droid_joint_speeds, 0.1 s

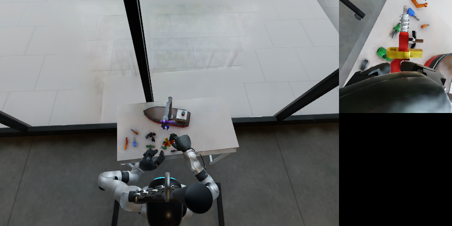R joints -11 -31 28 -18 -42 13 -2, 294 -42 112, 18 63 -75, 76 40 51, 16, tips -28 75 130, -23 92 128, -57 44 58. L joints -36 57 -93 -22 70 57 65, 226 32 168, 72 -58 -38, -21 -70 68, 32, tips 24 57 122, 24 93 126, 50 34 46. Camera 26 -8 1100, 42 -2 -91, -2 -100 1

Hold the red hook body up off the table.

[-0.02, -0.12, -0.07, 0.25, 0.22, -0.51, -0.22, 1.00, 0.000, 0.000, 0.000, 0.000, 0.000, 0.000, 0.000, 0.000, 0.000, -0.11, -0.35, 0.08, 0.37, -0.17, -0.13, 0.06, 0.58, 0.000, 0.000, 0.000, 0.000, 0.000, 0.000, 0.000, 0.000, 0.000]
